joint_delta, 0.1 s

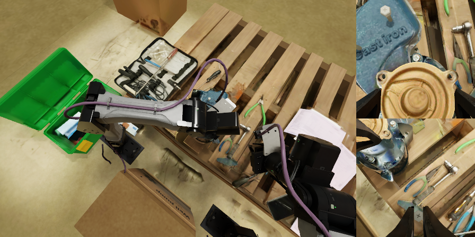R joints 25 74 76 -62 -14 -21, 265 -145 257, 36 43 -83, 76 -65 0, 8. L joints -56 99 90 -58 -25 -41, 285 16 209, 56 -6 -83, -15 -99 -3, 70. Camera 56 5 768, 26 20 -95, 61 -79 0

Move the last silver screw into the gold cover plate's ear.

R500500500500500500492 L499497496503497497490
